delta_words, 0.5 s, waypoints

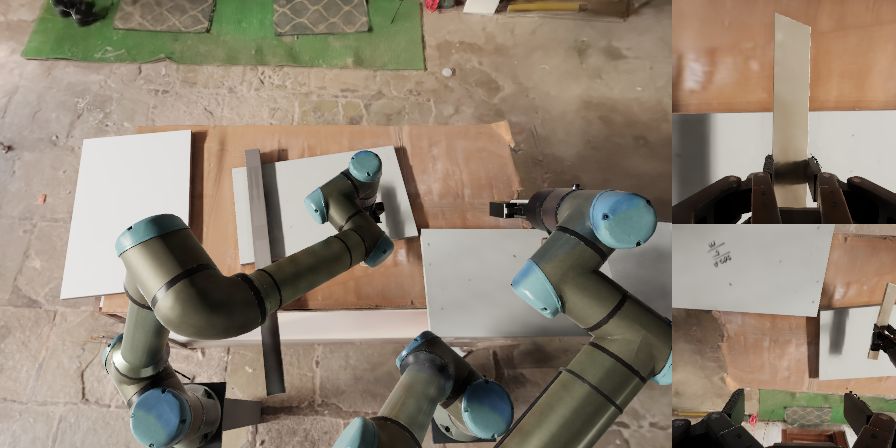R 376 748 380, -1 86 51, -100 2 -5, 87. L 77 1102 503, 0 100 0, -99 0 -15, 32. Camera 1176, 1 91 41, 100 -1 0

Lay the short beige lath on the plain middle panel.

L right 38 down 37 near 9 ccw 1 close 32
